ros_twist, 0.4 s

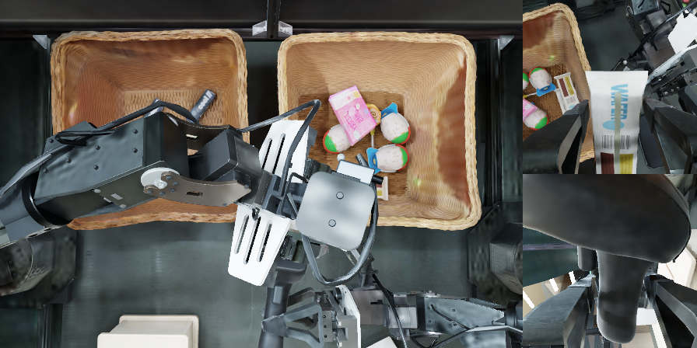R -54 8 240, -1 100 -2, 0 -2 -100, 38. L 83 -51 354, -29 -67 -69, -95 29 12, 43. Camera 115 20 801, 5 0 -100, 1 -100 0

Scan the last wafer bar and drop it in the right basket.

right_twist: {linear: {x: 0.000, y: 0.000, z: 0.000}, angular: {x: 0.00, y: 0.00, z: 0.00}}
right_gripper: {position: 0.000}
left_twist: {linear: {x: 0.078, y: -0.071, z: -0.083}, angular: {x: 0.06, y: 0.01, z: 0.00}}
left_gripper: {position: 0.032}
